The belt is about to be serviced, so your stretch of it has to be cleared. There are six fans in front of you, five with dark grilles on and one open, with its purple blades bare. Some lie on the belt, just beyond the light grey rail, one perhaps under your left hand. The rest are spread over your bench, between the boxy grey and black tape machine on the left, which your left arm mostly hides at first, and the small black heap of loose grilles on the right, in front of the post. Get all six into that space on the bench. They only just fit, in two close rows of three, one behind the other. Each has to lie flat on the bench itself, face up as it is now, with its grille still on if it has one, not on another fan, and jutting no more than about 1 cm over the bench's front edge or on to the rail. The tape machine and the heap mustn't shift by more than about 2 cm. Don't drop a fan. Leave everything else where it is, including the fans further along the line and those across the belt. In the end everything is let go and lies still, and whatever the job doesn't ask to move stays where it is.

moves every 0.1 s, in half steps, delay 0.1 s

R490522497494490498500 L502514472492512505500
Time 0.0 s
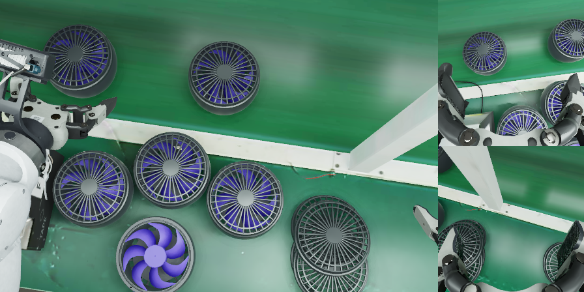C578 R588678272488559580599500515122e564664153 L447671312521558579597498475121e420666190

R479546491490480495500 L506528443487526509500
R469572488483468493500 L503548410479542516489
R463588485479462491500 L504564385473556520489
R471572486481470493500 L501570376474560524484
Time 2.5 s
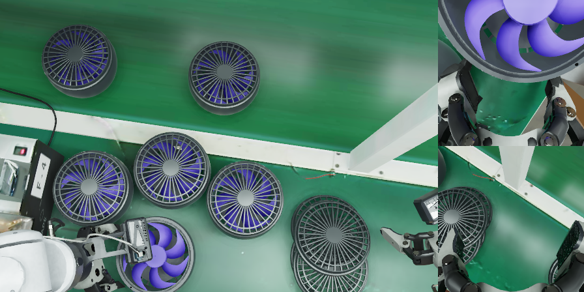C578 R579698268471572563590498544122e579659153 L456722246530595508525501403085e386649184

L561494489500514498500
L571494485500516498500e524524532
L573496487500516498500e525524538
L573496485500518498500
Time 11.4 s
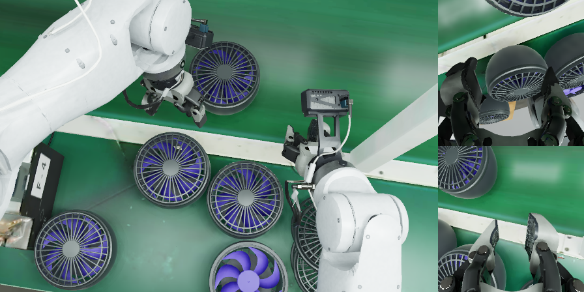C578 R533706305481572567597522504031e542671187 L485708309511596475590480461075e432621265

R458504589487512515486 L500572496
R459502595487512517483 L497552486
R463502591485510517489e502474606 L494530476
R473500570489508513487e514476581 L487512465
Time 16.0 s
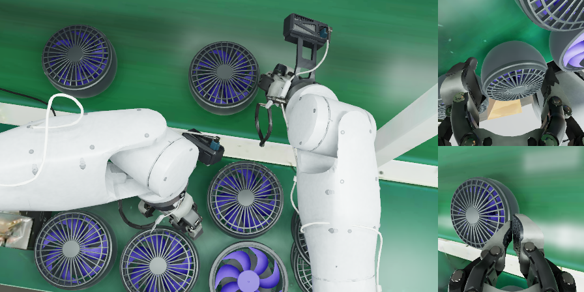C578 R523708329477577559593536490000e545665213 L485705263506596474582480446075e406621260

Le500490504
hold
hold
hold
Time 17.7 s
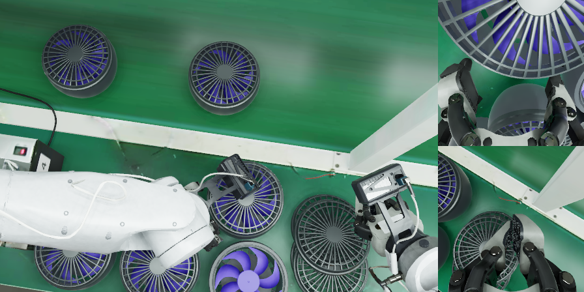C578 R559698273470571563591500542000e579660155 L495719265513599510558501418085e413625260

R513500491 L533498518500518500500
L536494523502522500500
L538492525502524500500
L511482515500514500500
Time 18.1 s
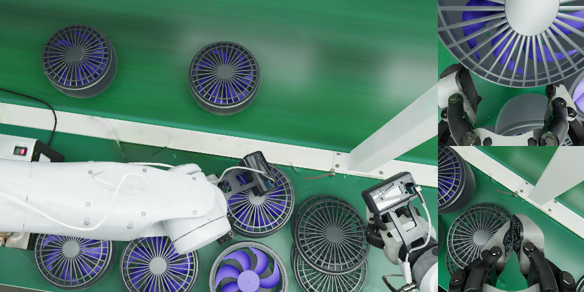C578 R562698271470572563590499544000e582658153 L502719268514599508546500411086e418624262

L488474505
L484458499
L494446500
L500444502
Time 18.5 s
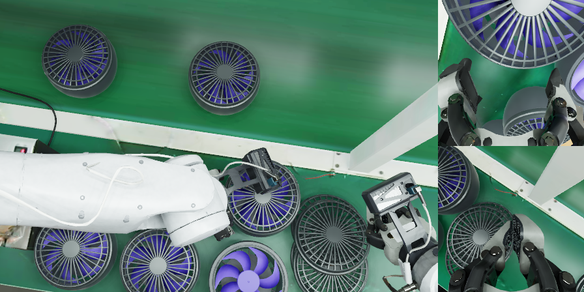C578 R562698271470572563590499544000e582658153 L501711269515599507543500410086e417621263

L500452502e486488501
L500474502e490498499
L502492502
hold
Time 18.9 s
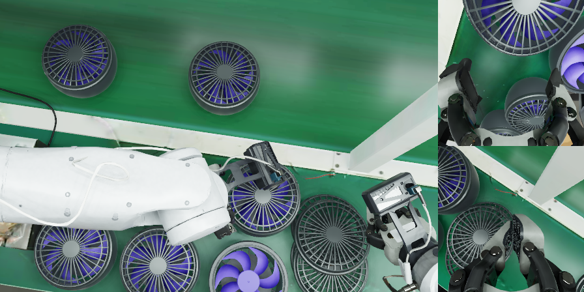C578 R562698271470572563590499544000e581658153 L502705269515599507543500410086e414618263

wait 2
R475504518500510504500 L492498525502494494493
R450508536499520508500 L488496551503490486493
R415512566493526517500 L478496588504482476481
R401514594489528519500 L472496610504476470484
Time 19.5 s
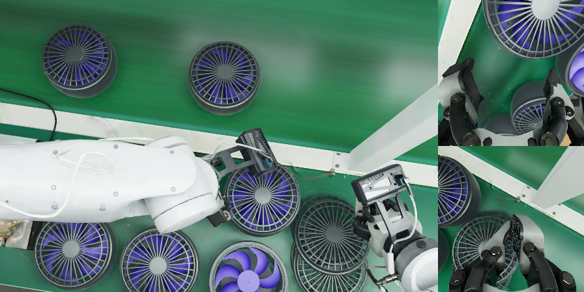C578 R555701277476573564595504531000e574663161 L500704278525596510548497412075e409619261

R396512616488526521500 L465500625506470469475
R403510625486524523500 L467500627506470467482e457530467
R413510631486522523500 L467504627506472467474e470536468
R420510634484520521500 L465506629508470467482
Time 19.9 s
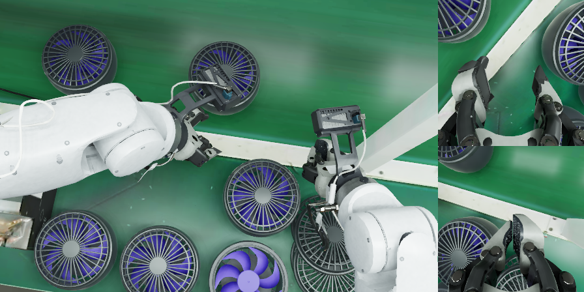C578 R539704297477576561597518514000e562671181 L495703301542589519560489421048e401622256

R429510632486522521500 L467510627508470467475
R435508631490524521500 L467512627506472467483
R451508600495522516500 L471514618506474469479
R467506571499518514500 L474512612506474471486e542540499
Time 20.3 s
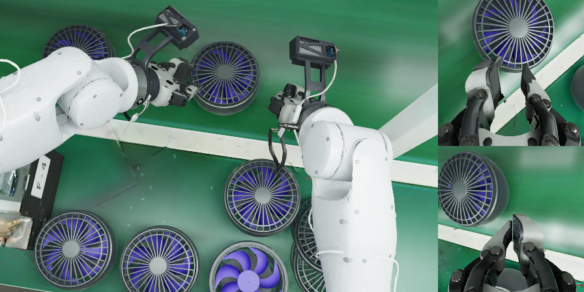C578 R525708324477578558594533494000e549668207 L489704331558573535571476434015e402628253

R482504533499508508500 L482512582502480478485e540534499
R491500513 L486510559503486484492
R496498502 L496504528501494492500
R496500500 L499500510
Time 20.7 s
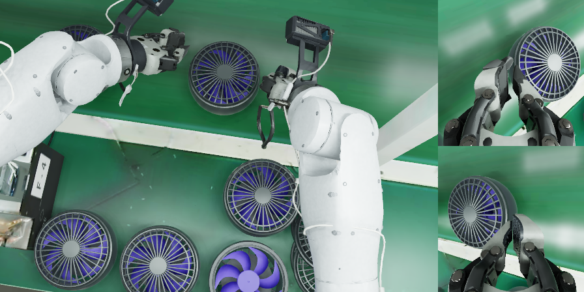C578 R524708328477577559593536490000e546666213 L485706343562566543574469440000e407633254

R496500500 L504498500
R496500500
hold
hold
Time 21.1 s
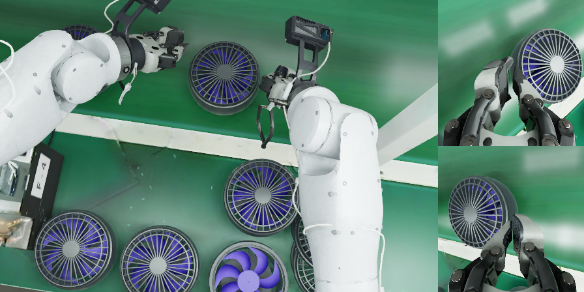C578 R523708328476577559593536490000e546666213 L485706343562565543574468441000e409633254

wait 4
R500520500 L500516500
R500540500 L500534502
R502562498 L498556500
R502574496 L496566498
R502564494 L496556496
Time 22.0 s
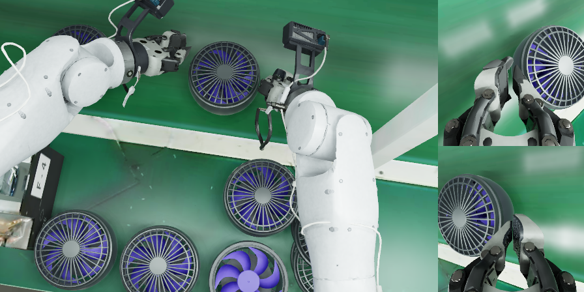C578 R523718329476577559593536490000e546666213 L486714344563565543573468440000e414636254

R502548494 L496542498
R490524501 L508522495
R480508505 L517510491
R477496512 L521502490
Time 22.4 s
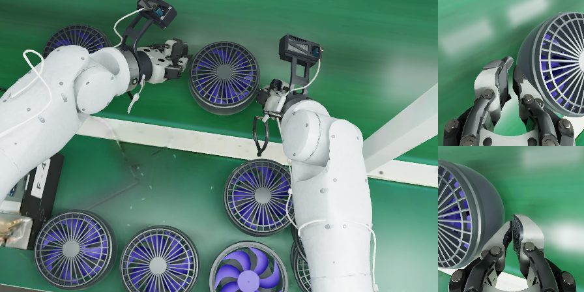C578 R522725329476578558593536490000e545665213 L488719343562565543574468441000e419638254

R479498510 L519502491
R480500507 L519502491
R472498506 L525502486
R472488504 L523494486
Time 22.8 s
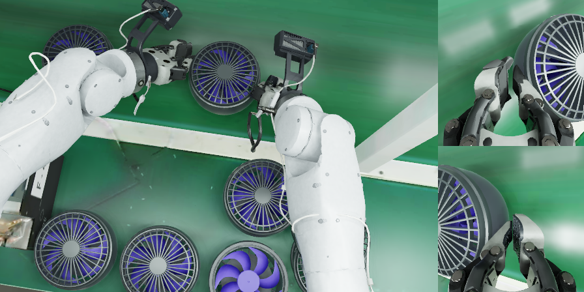C578 R521725330478578559593535488000e544665215 L488719344561566545576469442000e418638254

R472480502 L523488484
R474466502e506500502 L525474484500506496500
R474454504e508502499 L527462486500504496500
R478448506504496502500 L529456488500506496500
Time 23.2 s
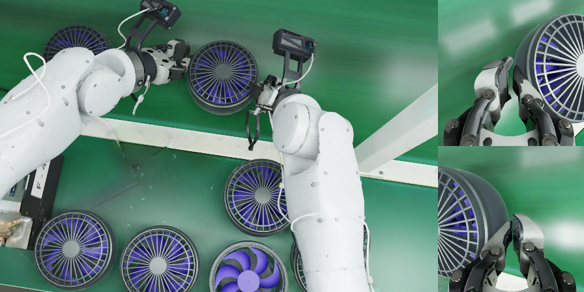C578 R521723330478579558593535487000e544665215 L488717343560567545577470443000e416637254

R478448506504496502500 L529452488500506494500
R478462506504496502500 L529468488500506494500e492502495
R478478504504496502500 L529484488500506496500e502508496
R478488502504496502500 L529494486500506496500
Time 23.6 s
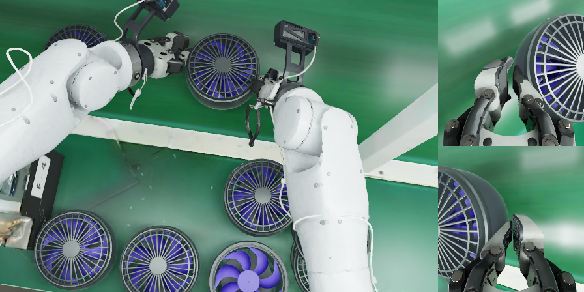C578 R520717330479579558593535487000e545665215 L487711344560567545576470443000e412636253

R480488501504496502500 L531494486500506496500
R480488501502494502500 L531494484500506496500
R480488503502494502500 L531494486500506496500
R480488503504496502500 L529494486500506496500
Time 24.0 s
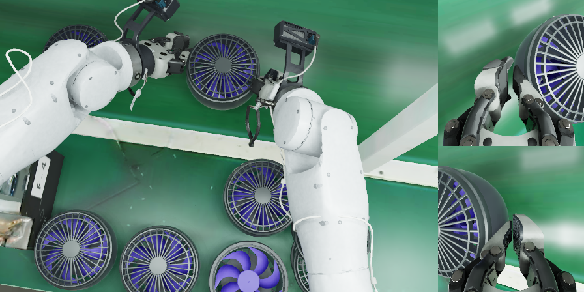C578 R521717330479579558593534487000e545665215 L488711343560567545577470443000e412636253

R478488504504496502500 L529494486500506496500
R478490502 L529494486500506496500
R478490502 L529494486500506496500
R478488502 L529494486500506496500
R478488502 L529494486500506496500
R478490502 L529494486500506496500
R463490489502488504500 L511494465500498496500
R450490476502478504500 L494494444500490496500
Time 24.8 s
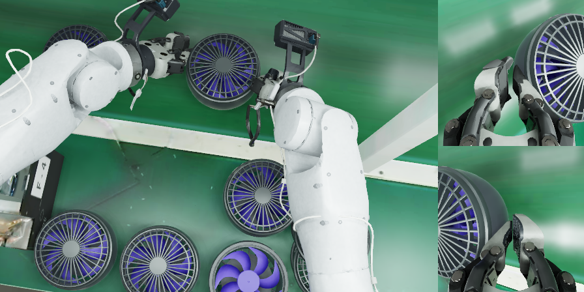C578 R520717330478578558593534488000e545665215 L487711343559567546577470444000e410637252

R437490463502472502500 L480496421500484494500
R435490459502470502500 L475496412500482494500
R431492455502468502500 L473498408498480494500
R432494455502468502500 L473496408498480494500
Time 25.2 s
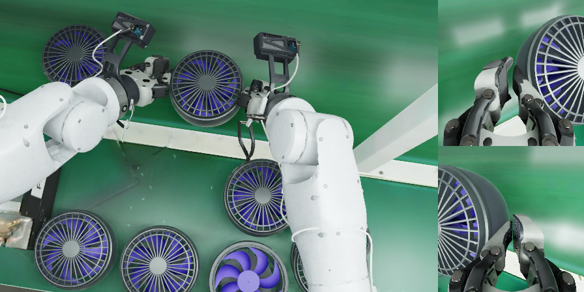C578 R511716322468578553594534506000e546667211 L476711329549566557587471460000e394638240

R430494453502468504500 L473496408500480494500
R428496451502468504500 L473498410500480494500e453510429
R428498451500468502500 L473500410498480494500e461510431
R426498449500468502500 L473500410500478496500
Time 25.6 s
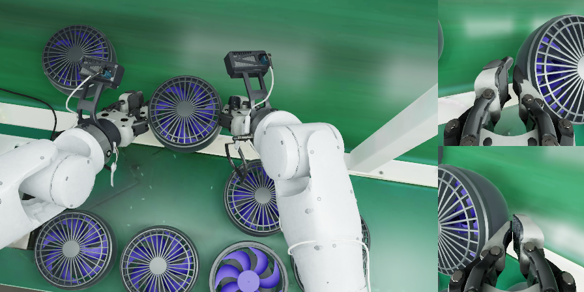C578 R501717313458579545590535525000e547668208 L465712314537566565593470477000e383638227

R424498449502468504500 L473500412500478496500
R424500449500468504500 L475502412500478494500
R437502459500474504500 L483504431500484494500
R447504468500480504500 L492506446498490494500
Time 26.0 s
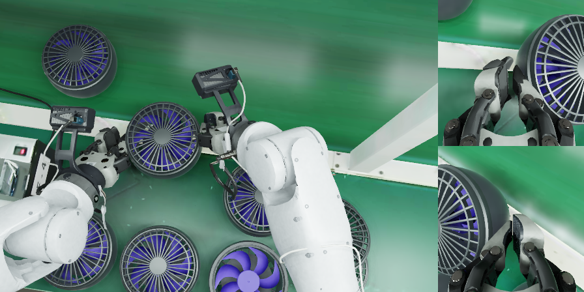C578 R491718305450579537584535541000e547668207 L456714299525566571595470494000e378639217

R464514479500486504500 L502512472500496496500
R477524488500492504500 L509520487
R484514497500492502500 L506512496
R488502501500486502500 L500500494
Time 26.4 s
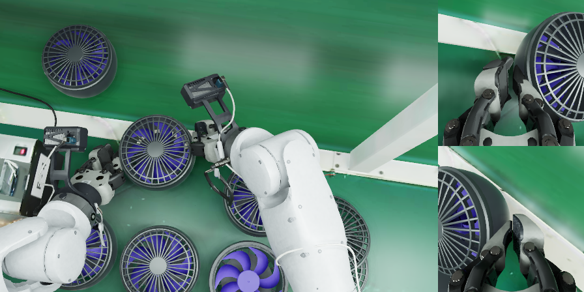C578 R488721304447578534582535546000e547668208 L455717296524566572595469496000e377639213

R490500501500484502500 L491500491
R496502502500486500500 L487500491e493496484
R500502502500492500500 L492478497e489490487
R504502502 L494458498
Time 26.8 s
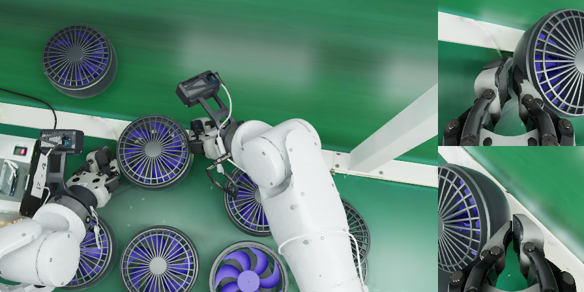C578 R487721304443577529577537553000e548667211 L453716294525566571595468495000e375637212

R504504500 L498450502500504504500
R504502500 L498454500498510506500
R482500495 L498444504499522514500
R461500489 L494438504498532524500
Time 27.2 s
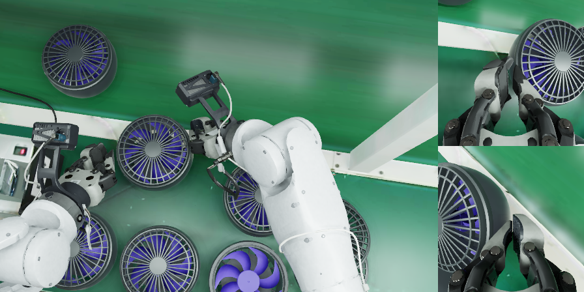C578 R487722304444577529577536553000e547666212 L453706293528569567595473488000e372630213

R439498482 L482444523500536526514
R430498477 L469454538500536524508
R430498475 L443474564498536528517
R430498477 L426490584498538530512
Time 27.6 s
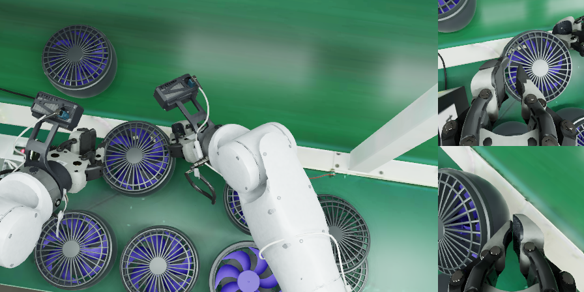C578 R475721301444577529577536553000e542666211 L449698298533576556591488461011e368621219

R430500477 L407494603498540532526
R430498477 L398496612497544534519
R436498477 L397494620499546536528
R442498480 L398494618499546536519e545524567
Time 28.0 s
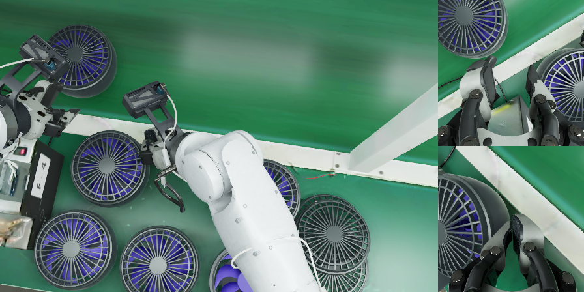C578 R464720299444577529577536553000e537665211 L433699315532584543576505435038e371618226

R473488488e502498506 L410494607496540532525e551524570
R502478498e521502509 L421494596498534526516
R515456507 L439512575498532526516
R508438505 L454528556498532526508
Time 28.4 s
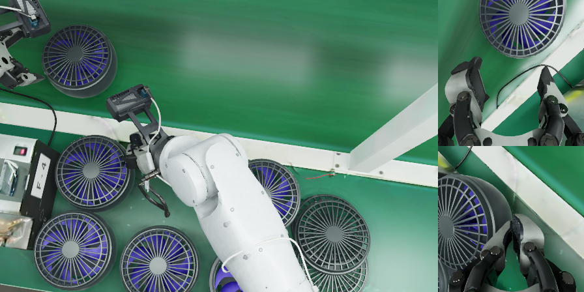C578 R461716297444578528577537553000e537665212 L414700335522592531546518413069e382622241

R498434502 L478540530495528520505
R498442502 L487542515497522518500
R498468502e511498509 L494528504499512510500
R496486502e511498509 L498510500
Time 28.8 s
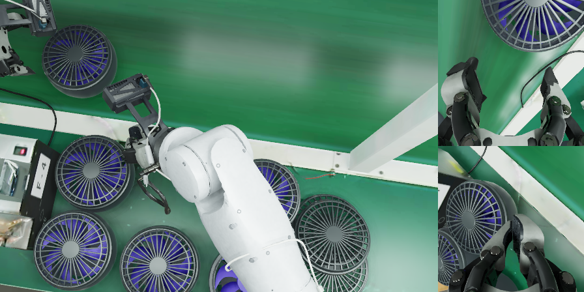C578 R460706297443577528576537553000e538665212 L412708339516595526529521406073e390623249

R504500502 L496500500
L496498500
Le498490504
hold
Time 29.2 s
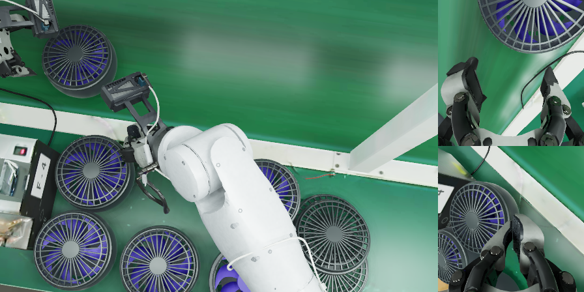C578 R461706297443577528577537553000e539665213 L412708339516595526529521406073e391623249

hold
hold
hold
hold
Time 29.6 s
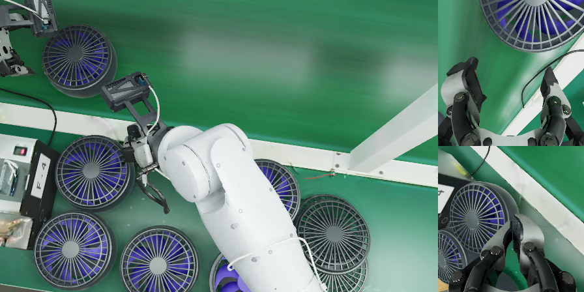C578 R461706297443577529577536553000e539665213 L411707339516595526529521406073e390622250

hold
hold
hold
hold
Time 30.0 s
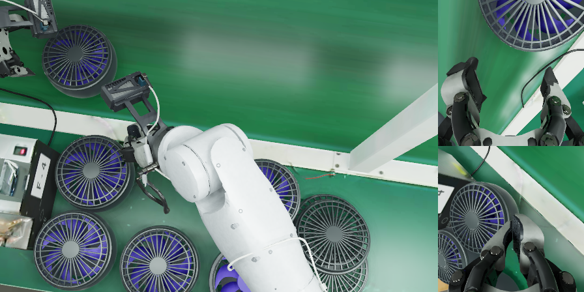C578 R461706297443577529577536553000e539664213 L411708339516595526529521406073e391622250

hold
R521500516498508498500 L500530498
R543500533494516498500 L502558498
R574502557490526497500 L501578492
R595504569486534497500 L501578492
R606504578484538497500 L512554493
